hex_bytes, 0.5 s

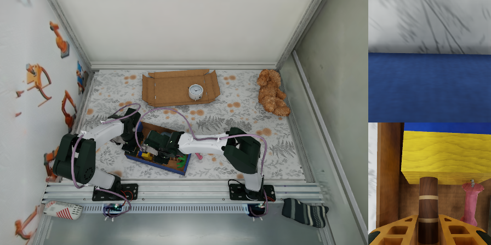R -114 888 333, -37 92 15, 25 -6 97, 16. L -222 920 381, 14 99 -5, 29 1 96, 49. Camera 946, 0 87 50, 100 0 0

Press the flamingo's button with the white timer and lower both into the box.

86B7FD84080D870803FFF86A8187B67D98847EFF39
